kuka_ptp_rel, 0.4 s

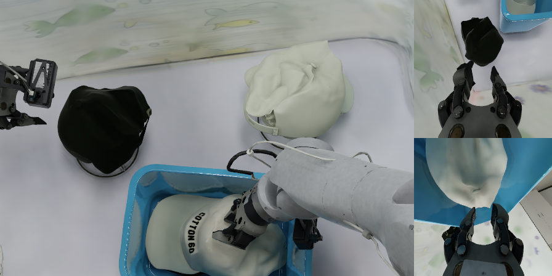R joints 53 -97 -74 -109 -134 31 -3, 314 -13 189, -14 45 -88, -90 32 30, 35. L joints -28 -71 84 -37 61 -52 78, 548 274 293, -4 -53 -85, -96 25 -12, 36. Camera 193 41 1269, 26 -4 -96, -14 -99 0

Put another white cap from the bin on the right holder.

R: PTP_REL {A1 -1.70, A2 -0.09, A3 -0.19, A4 0.60, A5 -0.81, A6 -0.87, A7 0.67}
R: GRIP(24.5)
L: GRIP(36.4)
